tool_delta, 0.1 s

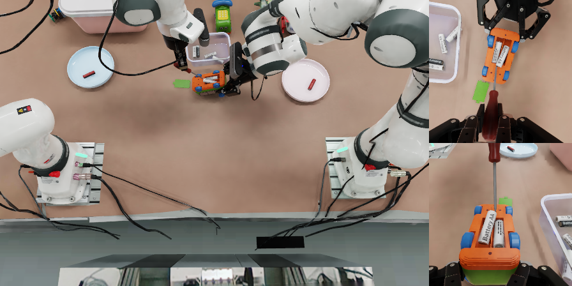R 5 983 525, -72 69 1, 1 0 100, 61. L -117 858 532, 4 100 -9, 22 -10 -97, 23. Camera 1030, -1 96 28, 100 1 0

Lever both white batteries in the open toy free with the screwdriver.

R500500500500500500460 L507506502497500498477
